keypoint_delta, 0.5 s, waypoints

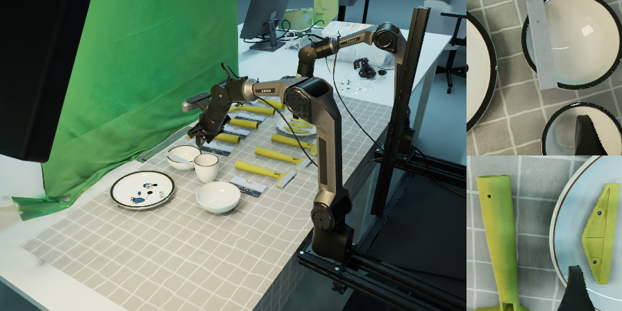R 238 660 1401, -8 100 -5, 44 8 89, 44. L -91 611 1104, -32 87 37, 74 -1 67, 28. Camera 746, 0 52 86, 100 0 0

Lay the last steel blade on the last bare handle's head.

R500500500502500504498500496 L471490501475500488492499484
